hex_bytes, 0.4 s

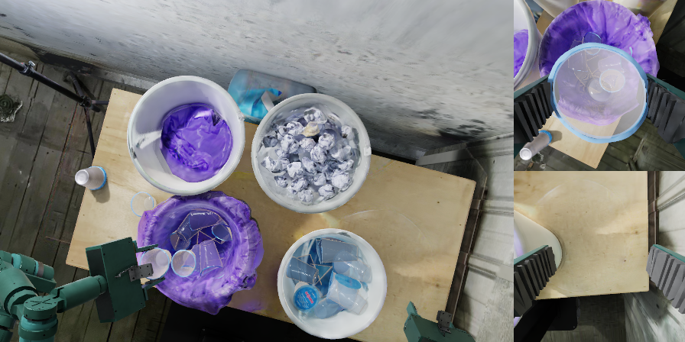R 430 1111 -318, 8 96 27, 94 1 -33, 80. L -232 1007 -174, 43 90 9, 21 0 -98, 69. Camera 1384, 0 100 4, 100 0 0

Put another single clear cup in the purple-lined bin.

800800800800800800000A4291DC897F67E37E2294
